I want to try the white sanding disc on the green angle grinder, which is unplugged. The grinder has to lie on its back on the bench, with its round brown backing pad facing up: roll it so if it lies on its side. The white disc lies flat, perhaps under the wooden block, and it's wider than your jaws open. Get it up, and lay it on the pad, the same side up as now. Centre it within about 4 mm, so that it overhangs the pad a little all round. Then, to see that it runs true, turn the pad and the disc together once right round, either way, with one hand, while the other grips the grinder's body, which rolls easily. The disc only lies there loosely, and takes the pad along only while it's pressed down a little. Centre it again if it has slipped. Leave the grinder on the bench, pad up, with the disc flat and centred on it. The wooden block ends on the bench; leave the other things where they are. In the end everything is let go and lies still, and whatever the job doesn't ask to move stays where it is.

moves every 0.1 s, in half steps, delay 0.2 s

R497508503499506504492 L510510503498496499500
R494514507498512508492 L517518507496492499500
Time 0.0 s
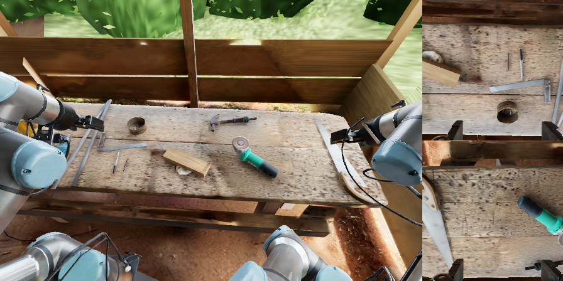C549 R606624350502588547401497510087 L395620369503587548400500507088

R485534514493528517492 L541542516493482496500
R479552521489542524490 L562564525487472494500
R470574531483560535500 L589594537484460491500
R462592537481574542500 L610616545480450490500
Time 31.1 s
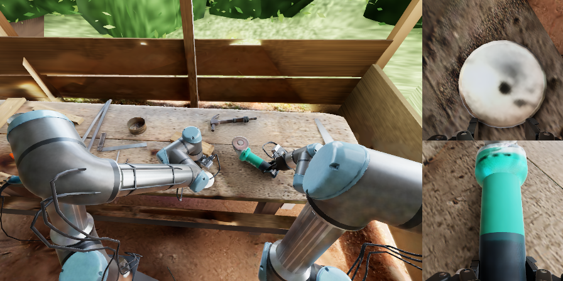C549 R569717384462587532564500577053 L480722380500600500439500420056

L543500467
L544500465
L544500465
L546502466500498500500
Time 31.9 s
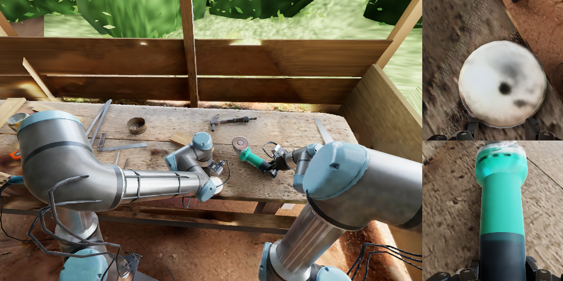C549 R569717384462587532564500577053 L490721371500600500440500420056

L546504466
L544504465
L542504464
L539504466
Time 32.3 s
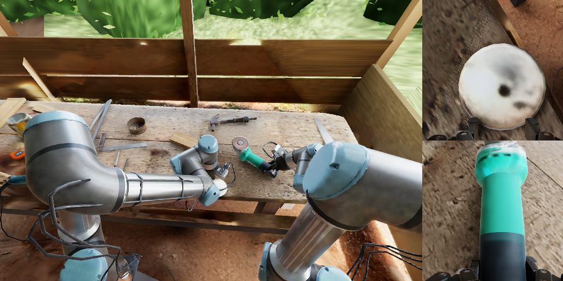C549 R569717384462587532564500577053 L496721368500600501440501420057

L534506470
L500500500
hold
L494500505
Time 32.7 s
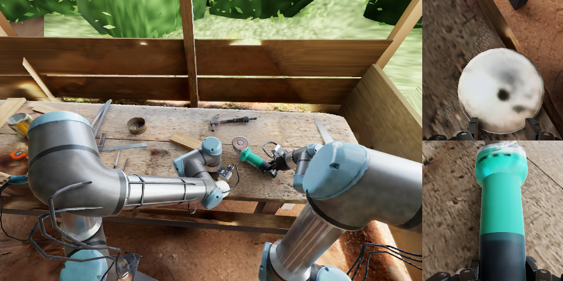C549 R569717384462587532564500577053 L499721365500600501440501420056

L494500507
L494502505
L497502503
hold
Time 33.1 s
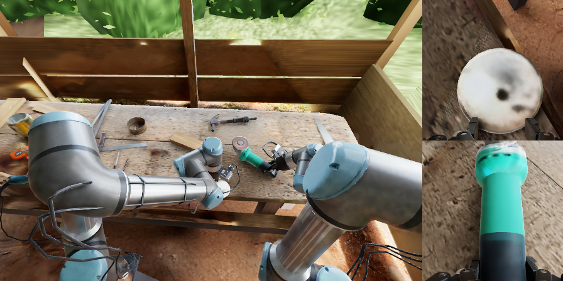C549 R569717384462587532564500577053 L499721365500600500440500420056

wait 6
L500494500
L498488499
L498488506501506498500
L497486510501512498500
L497488516501518498500
L499490518501522498500
L498492520501526498500
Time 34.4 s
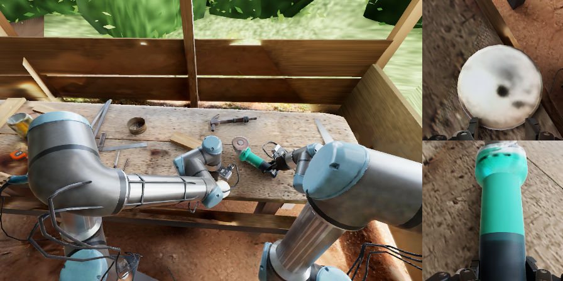C549 R569717384462587532564500577053 L499720366500600500438500421056

L498494522500528500500
L498500520500526500500
L499504518500524500500
L498508512500516500500
